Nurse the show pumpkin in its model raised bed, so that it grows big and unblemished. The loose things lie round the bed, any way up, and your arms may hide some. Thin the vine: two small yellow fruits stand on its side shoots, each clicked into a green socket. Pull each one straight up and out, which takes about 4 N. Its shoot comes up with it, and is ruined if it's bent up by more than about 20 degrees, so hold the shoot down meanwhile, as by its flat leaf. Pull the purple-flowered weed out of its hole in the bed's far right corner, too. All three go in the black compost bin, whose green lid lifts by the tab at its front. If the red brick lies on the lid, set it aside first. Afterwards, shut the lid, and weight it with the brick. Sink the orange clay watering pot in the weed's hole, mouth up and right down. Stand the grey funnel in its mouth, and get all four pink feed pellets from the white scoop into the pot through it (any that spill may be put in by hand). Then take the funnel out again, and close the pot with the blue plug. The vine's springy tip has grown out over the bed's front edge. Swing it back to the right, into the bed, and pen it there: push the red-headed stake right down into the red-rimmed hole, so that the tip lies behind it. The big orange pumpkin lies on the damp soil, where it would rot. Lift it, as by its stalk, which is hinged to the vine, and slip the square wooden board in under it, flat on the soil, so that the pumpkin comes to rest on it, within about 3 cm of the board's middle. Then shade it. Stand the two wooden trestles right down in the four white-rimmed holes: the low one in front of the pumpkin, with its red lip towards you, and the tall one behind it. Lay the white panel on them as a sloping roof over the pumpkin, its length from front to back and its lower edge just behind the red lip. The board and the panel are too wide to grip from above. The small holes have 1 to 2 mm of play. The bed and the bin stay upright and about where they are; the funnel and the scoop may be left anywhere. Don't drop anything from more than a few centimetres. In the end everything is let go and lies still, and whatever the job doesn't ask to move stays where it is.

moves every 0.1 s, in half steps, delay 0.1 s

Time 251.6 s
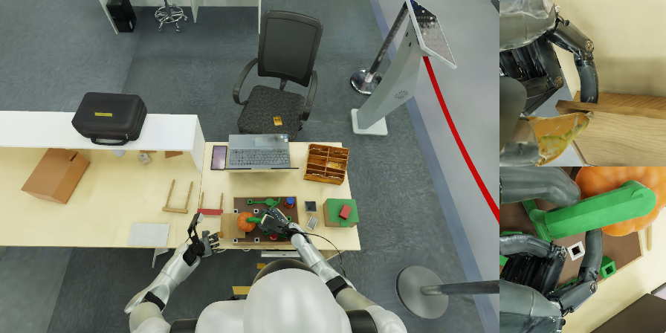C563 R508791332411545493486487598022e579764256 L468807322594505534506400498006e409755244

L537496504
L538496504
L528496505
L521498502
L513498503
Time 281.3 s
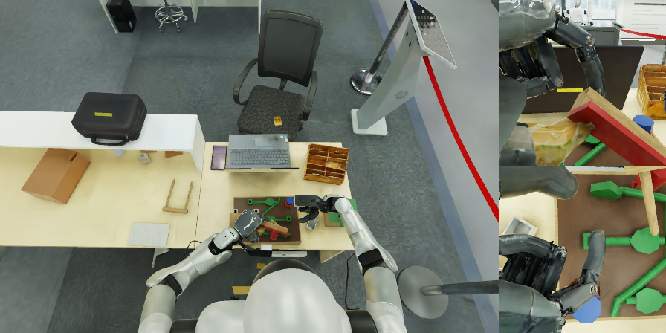C563 R550781333442556441451534580032e611746279 L515767321558579520465546419023e422754261

R480496502502492506500 L442486479480494489490
R471494500500490506500 L440490479478492487490
R463492500498488509500 L434490479474490482490
R469492500500492508500 L450498483482494488490
R466494499500492506500 L450506485482492486490e473502456
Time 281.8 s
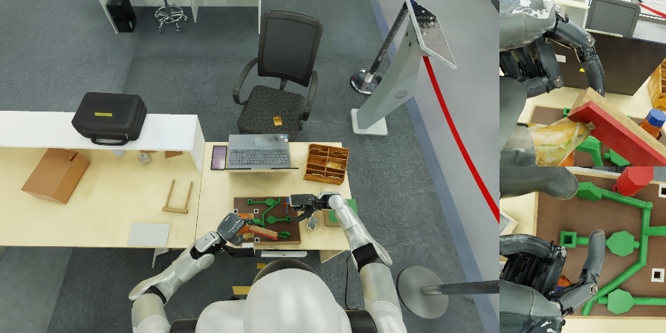C563 R543779333444552436443530576033e606744283 L500763316568573509476533409023e410753251

R455492496500488508500 L442506487478488479490e473502447
R446486492499486513500 L440522488473486476490
R450484491499486513500 L447528490475486476490
R453482488499486511500e474482520 L455538496475484476490
R455480488499488511500e476482519 L464544498475484476490
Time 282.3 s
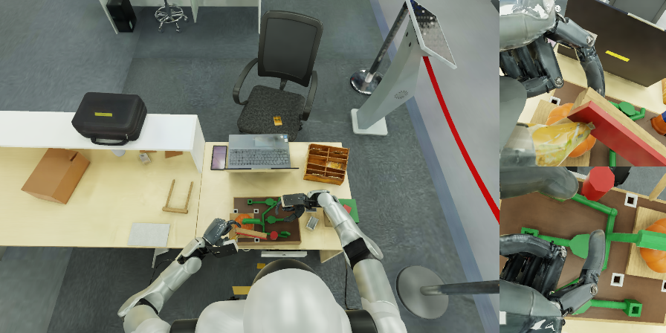C563 R532777332446547430432525569033e598742288 L487766314581559503492517402023e405754241

R466484489499488511500 L475546499478484475490
R474486489497488511500 L483540499481484476490
R483490492498492507500 L491530498485490483490
R491494496499496504500 L498524499491494490490
R495498497499496504500 L498522501496494493490
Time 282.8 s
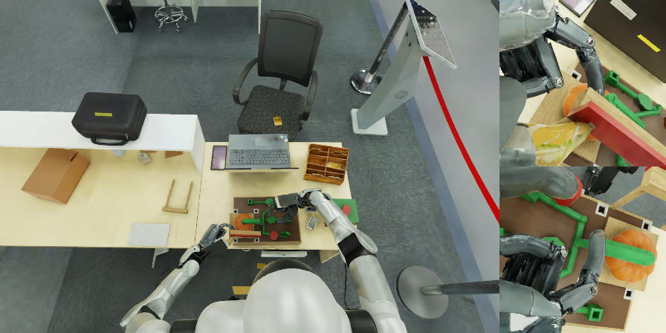C563 R525773329448541425424520562033e593739291 L482775314590543505505501400023e407756234

R497500497 L500520500496496495490
R497500497499498502500 L500516500496498495490
R497500497499498504500 L500512500496498495490
L500512500
R498500499501498502500 L500512500497496497490
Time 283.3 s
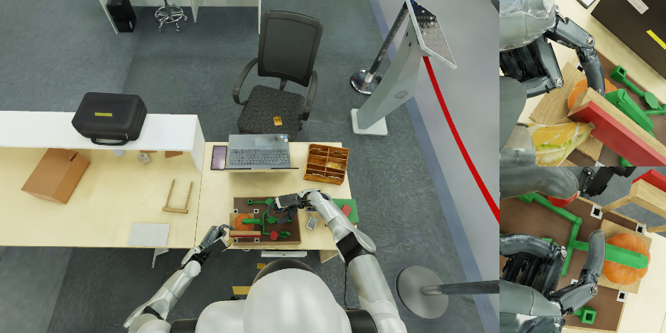C563 R524773328449539423422518561033e592738291 L482779314592540506508498400023e409757233

R498500499499496502500 L500512500497496497490
L500512500
L500506500
hold
hold
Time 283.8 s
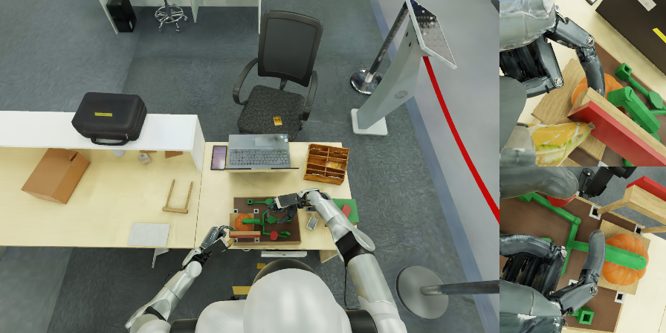C563 R524773328450538423422517560033e591738292 L481781314592539507509496401023e411758233

hold
hold
hold
L502504499499500498490
L502508499
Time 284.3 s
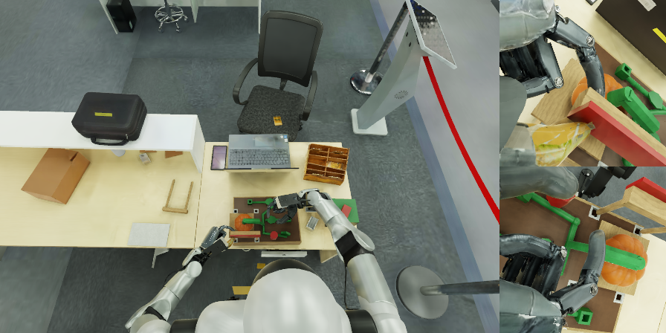C563 R524773328450538422421517559033e591738292 L482781314592538507509496401023e411758233

L502516499
L500520500
L502524499
L502524499
L502520501
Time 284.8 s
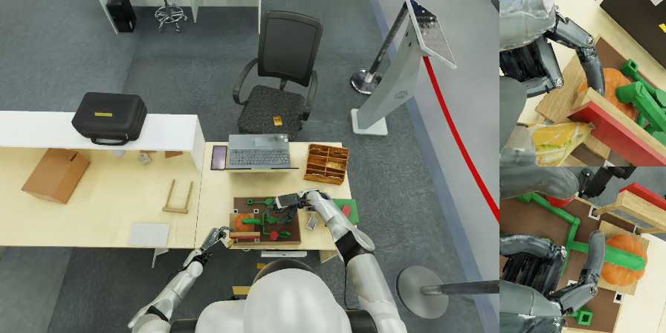C563 R524773328450537422421517559033e591738292 L481786314592538507510496401023e412759233

L502510501
L502508501
L502510499
L502512499
L502510501
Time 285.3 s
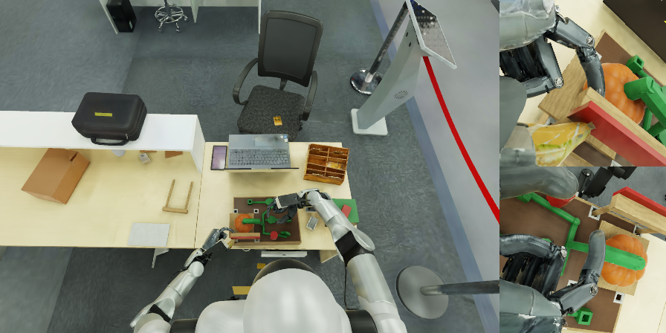C563 R524773328450537422421517559033e591738292 L481789314592537507510496401023e414759233

L502510501
L502508501
L502506499
L502506499
L500506500
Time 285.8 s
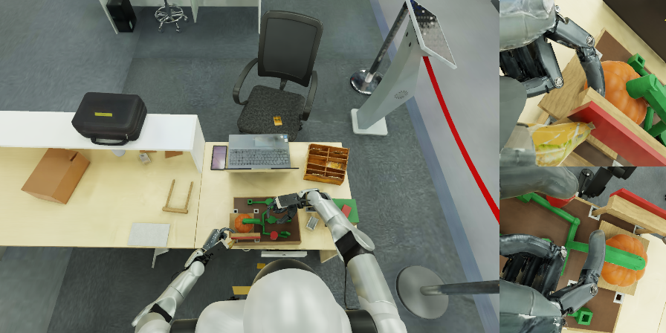C563 R524773328450537422421517559033e591738292 L482790314593537508510496401023e415760234

L500506500
L500506500
L500506500
L500506500
L500506500
L500506500
L500506500
L500506500
L500506500
L500506500
L500506500498500501526
L500506500498500501526
L500506500498500501518
L502500499500500500505
hold
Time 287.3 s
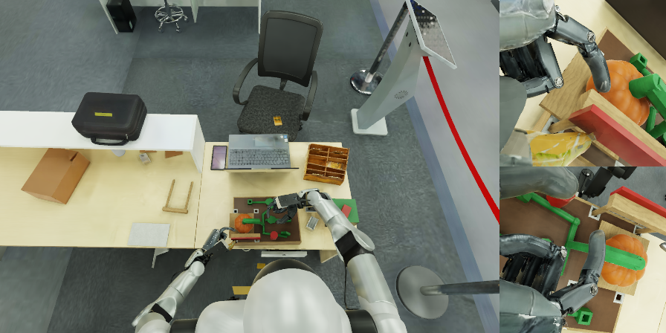C563 R524773328450537422421517559033e591738292 L482791314593537508510496401040e415760234

hold
hold
L477466498
L454434498
L444446501501500518500
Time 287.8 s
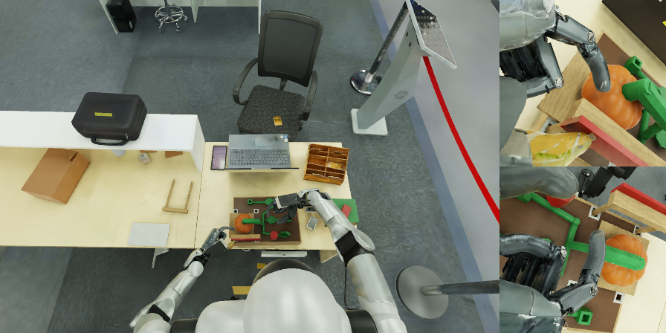C563 R524773328450537422421517559033e591738292 L480786314593536507510496401040e412758233

L452468501501502535500
L451482512503504539500
L446490521504504538500
L438496530504502538500
L433502535504502538500
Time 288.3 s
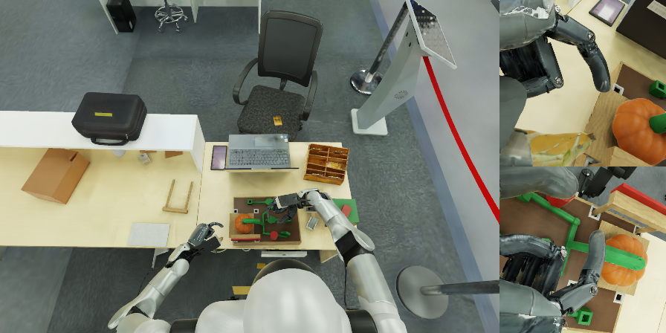C563 R524773328450537422421517559033e591738292 L467781317579562506508499400040e399751234

L455500525505502524500
L458506526504500522500
L447516532502502529500
L448512531503502524500
L449514533503500524500
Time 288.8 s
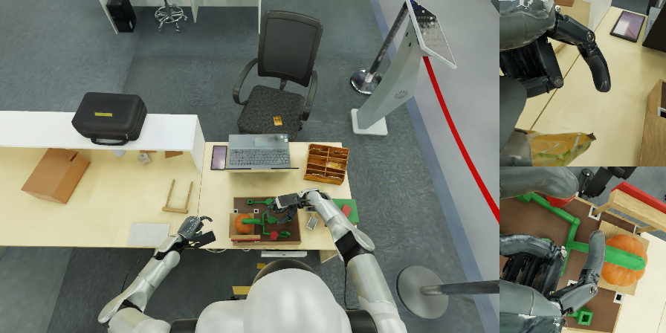C563 R524773328450537422421517559033e591738292 L455783324561579506506503400040e393745240

L445522534502502529500
L445518534503500526500
L448518535503500524500
L446526536501502527500
L446524536503502526500
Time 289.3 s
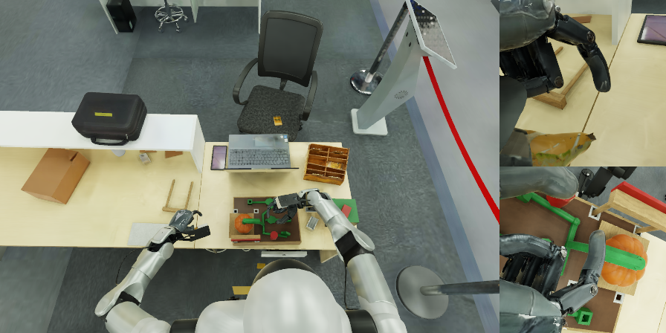C563 R524773328450537422421517559033e591738292 L441789332541591507504505400040e391742246

L446522538503502524500
L446526538501502527500
L450524537501500525500
L454526536503500524500
L452530536504502528500
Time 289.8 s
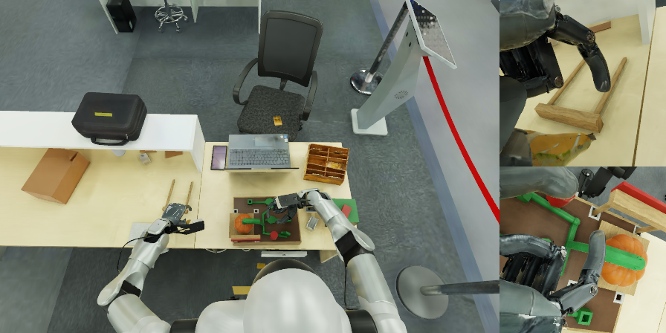C563 R524773328450537422421517559033e591738292 L428795340521598507501507400040e392740252

L459526532503502524500
L461526532503502524500
L459532532502502529500
L470526527500502523500
L478522525502502520500
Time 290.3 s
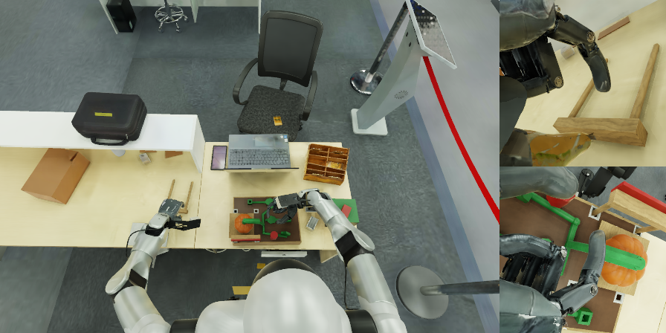C563 R524773328450537422421517559033e591738292 L416804347495600508497508400040e397739260

L479522520502502522500
L484522517501500518500
L489516513502500514500
L492514508502502514500
L493514506501502512500
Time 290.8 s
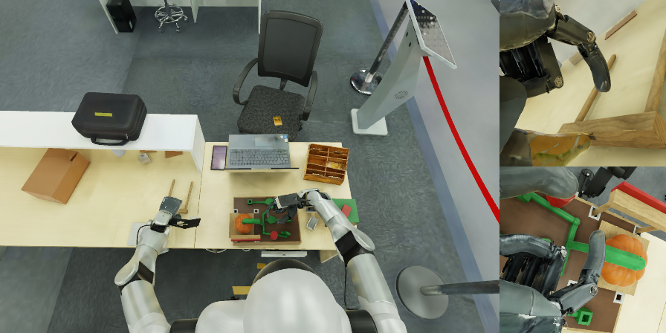C563 R524773328450537422421517559033e591738292 L410811352477597509495508400040e403740266

L495512505501500510500
L497510505501500510500
L499510504500500508500
L497510503500500508500
L497510505500502508500
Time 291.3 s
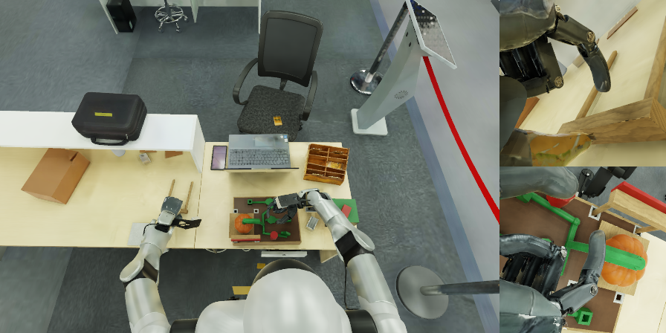C563 R524773328450537422421517559033e591738292 L409814353468594510494508401040e406741269

L497508503502502508500
hold
hold
hold
hold
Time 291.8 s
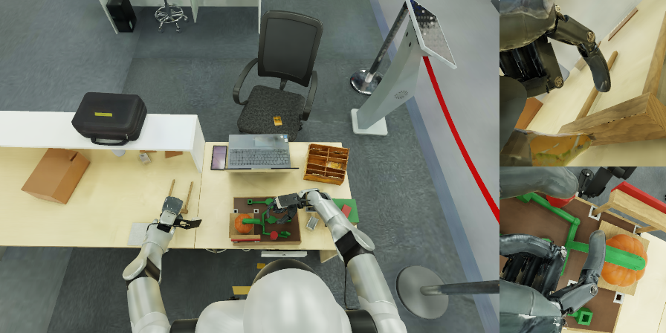C563 R524773328450537422421517559033e591738292 L408815353464593511492509401040e408741270

L500510500498500501495
L498516501498500501495
L503512503
L504508505
L501508504
L501510504
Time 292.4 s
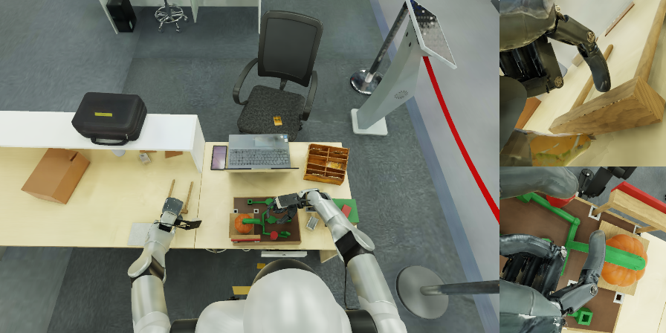C563 R524773328450537422421517559033e591738292 L408818353464593510493508401040e412742272

L501510504
L505506505
L505500505
L503498503
hold
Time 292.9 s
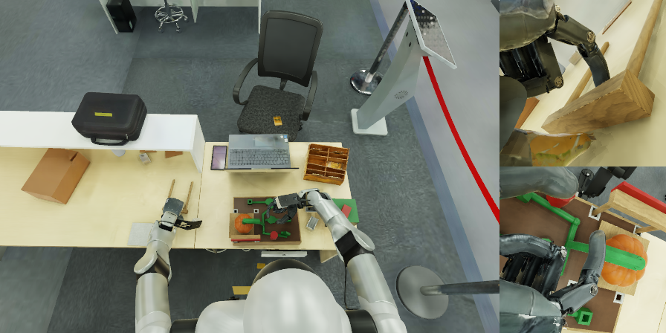C563 R524773328450537422421517559033e591738292 L408820354464593510493508401040e416742274

hold
L501498502500500500463
L500498500500500500463
L500500500500500500489
L498500501500500500489
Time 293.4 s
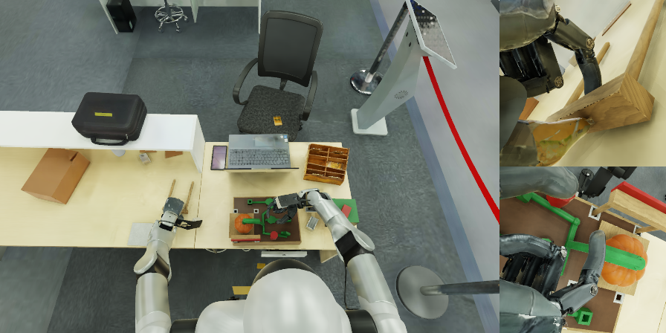C563 R524773328450537422421517559033e591738292 L408819354464593510492508401015e415742274

L499500498500500500489
L502474501
L498452499
L488466495
L486490496
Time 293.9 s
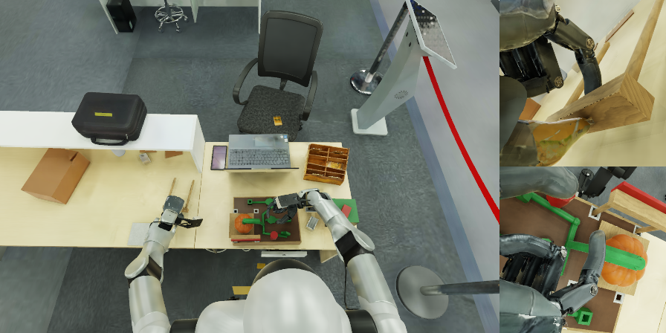C563 R524773328450537422421517559033e591738292 L409814354464593511492508401015e409741271

L495500497
hold
hold
R504502501513506503510 L512478499487500497490
R509504504526512505510 L525458499472500495490
R515506502524512504506 L540444508478504496490
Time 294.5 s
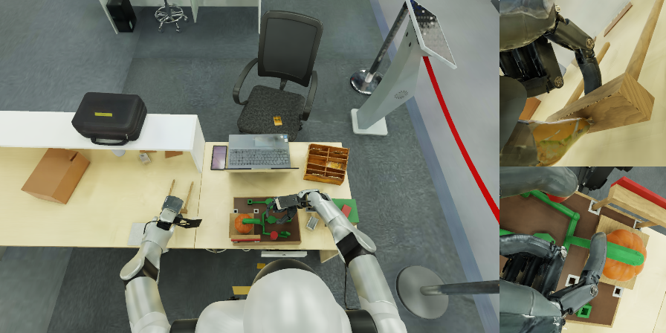C563 R524773329447542426423512562038e593739291 L410812352465593502492499400015e406739270

R515506500519510503500 L552446508484504496490
R513504501518510503500 L556456501484504494490
R513506501518510503500 L560462500488504495490
R511504501519508503500 L566464500490504494490
R513504501518508503500 L570466499490504494490
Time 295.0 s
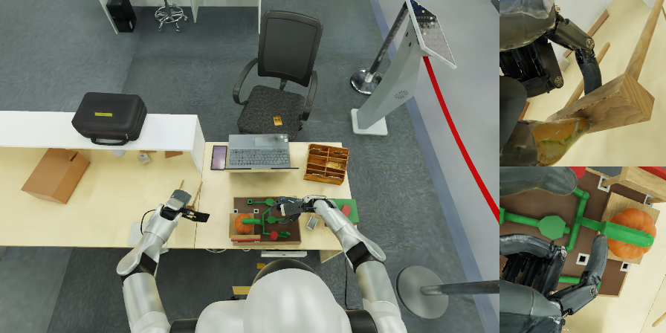C563 R526773330439553441429496570040e602745284 L423801352468594487489483402015e405734274

R513504501518510503500 L571468501492504494490
R513504501519510503500 L573470500494506493490
R511504501519508503500 L572472499494506493490
R513504501518508503500 L572472499496504493490
R512502499518510503500 L574474496496504493490
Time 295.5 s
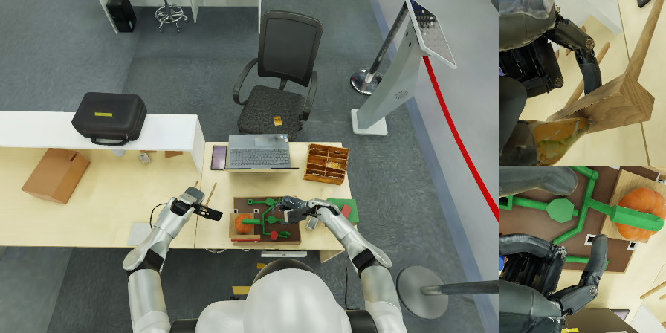C563 R529774331434561456435481573040e608748279 L440795350472594481485476404015e410734278

R512502499518510503500 L576476496496504493490
R511504501518510503500 L576478496496504493490
R511504501519510503500 L578478495495504491490
R510504499519508503500 L575478494497504490490
R510504499518508503500 L575478494498506492490
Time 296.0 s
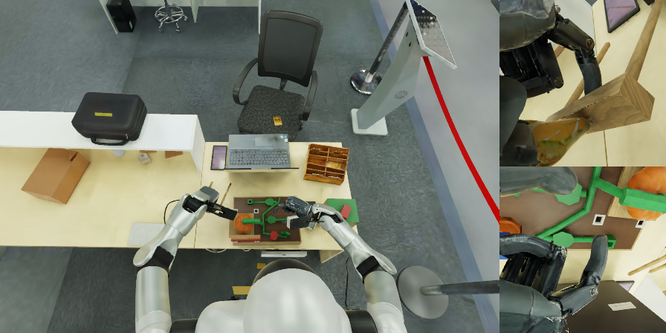C563 R531774331429565473442466574040e612750273 L458790349478595477481473406015e418735281

R510502499518510503500 L576482491498506492490
R510502499518510503500 L577480493498504492490e546510508
R510504499518508503500 L577482493498504492490
R508504500519508503500 L580488488497506490490
R508504500519510503500 L575488487495504491490
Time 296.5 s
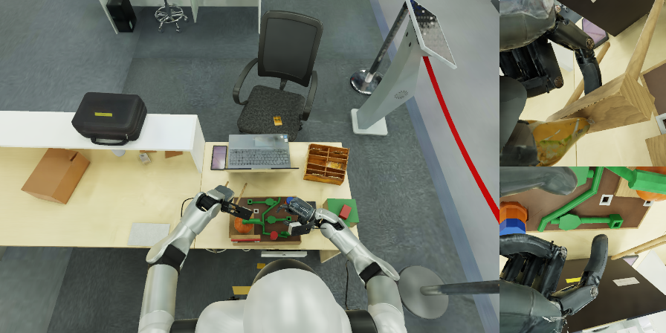C563 R533774332425566491449452571040e614753268 L476785347483596476476472407015e428736283

R508502500518510503500 L574488490497504490490
R506504500518508503500 L576488489499506490490
R506504500519508503500 L576488491499504490490
R504504501518510503500 L576488491499504488490
R502504501518510503500 L578488489499506488490
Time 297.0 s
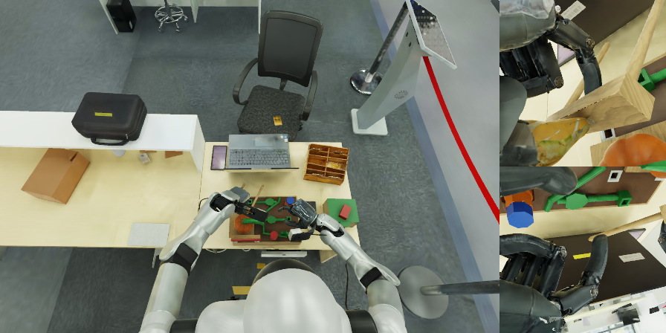C563 R535774333423564509456438565040e614755264 L494783344489596474470472409015e438737285

R502504501518508503500 L576488489499506488490
R502506501518508503500 L574490490500506485490
R500506500516508504500 L566494490502506485490
R498504501511506503500 L553498489501506489490
R498504501509506502500 L543500490500504492490
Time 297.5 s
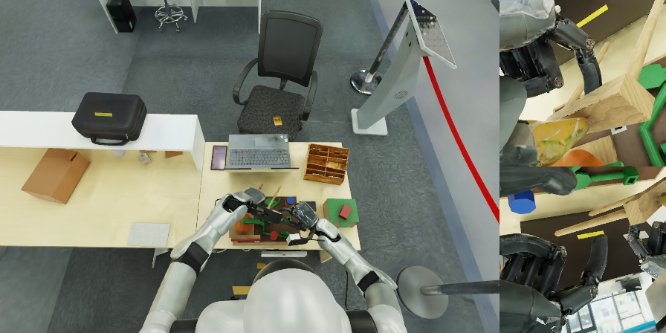C563 R535775333423559525463427557040e612758261 L511781342500597474463476410015e447736285

R500502500509504502500 L531500493500502494490
R500504500509504502500 L526502495502504491490
R499502502509506502500 L521506494501504489490e497498503
R498502501507504502500 L517510493502504491490e495498504
R501504502506504500500 L507506502503502495490
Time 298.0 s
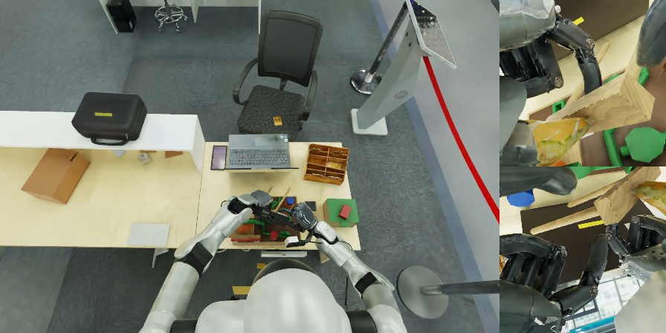C563 R535775334423555533466422552040e610759260 L520781339508596475458480411015e450736284

R501504502506504500500 L507504502503502495490
R500502500505504503500 L510502499502502493490
R500502500504502501500 L510504497500502494490
R498502501504502501500 L509506495500502494490
Re482510488 L507506496
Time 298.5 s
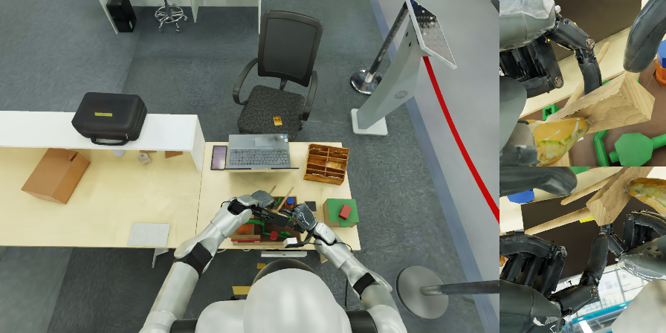C563 R534776334424553537468419549040e609760259 L522782340513596476455484412015e450736284

Re486510487 L503504497
hold
hold
hold
hold
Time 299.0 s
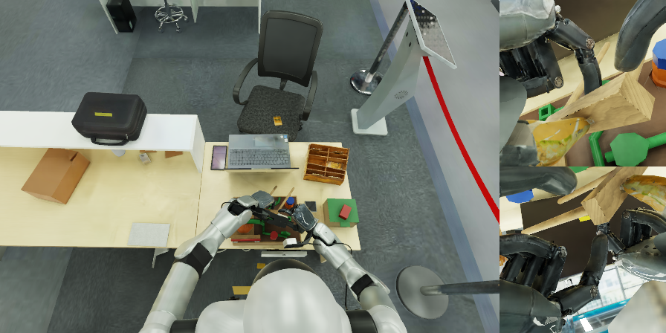C563 R534776334424552538468418548040e607761258 L522782339514596476455485412015e450736284

hold
hold
hold
R491506505
R484510509
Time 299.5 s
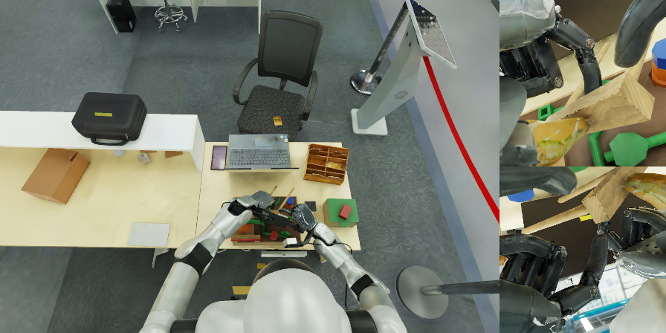C563 R534776334424552538468418548040e606761258 L522782339514596477455485412015e450736284

R482510511
R484508511502500499500
R488506508
R490504507
R489506505
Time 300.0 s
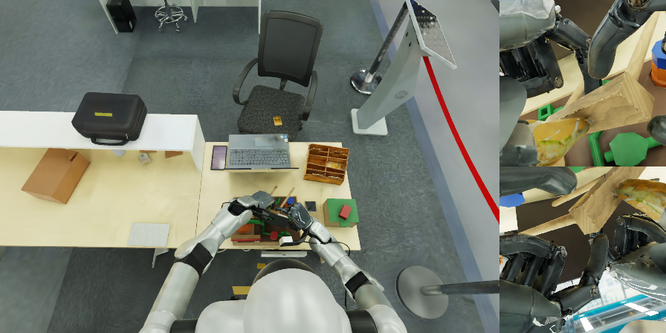C563 R531778336424552539469418548040e602762260 L522783339514596476455485412015e450736284

R489506505
R491504505
R495502504
hold
hold
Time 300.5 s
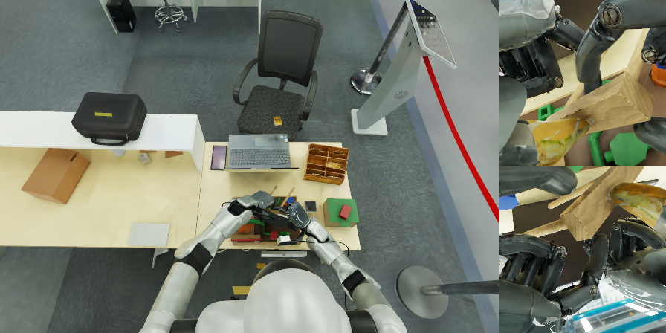C563 R529779337424552539469418548040e600762261 L522783339514596476455485412015e450736284

hold
R500500500502498499460
R500500500502498499460
R501500502500500500481
R501500502500500500482
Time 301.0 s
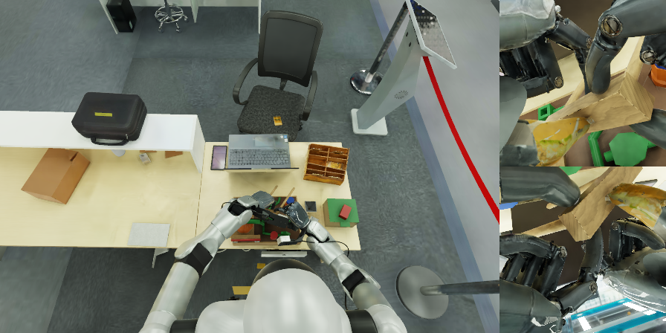C563 R529779337424552538468418547022e599761261 L522783339514596477455485412015e450737284

R500500500500500500482
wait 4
L500500500500500500525
L500500500500500500525
L500500500500500500517
L500500500500500500505
hold
hold
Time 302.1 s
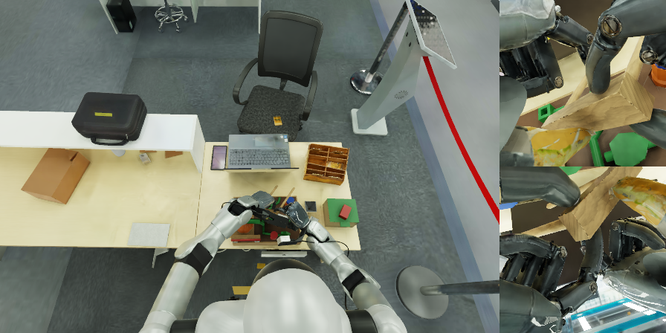C563 R529779337424552538468418547022e599761261 L522783339514596477455485412032e450736284

hold
L496472507
L492442515
L491438519
R493492506488500510490 L486440508506498490500
R486484510477498521490 L480436495509498481500
R479474514475498523490 L470444481507496479500
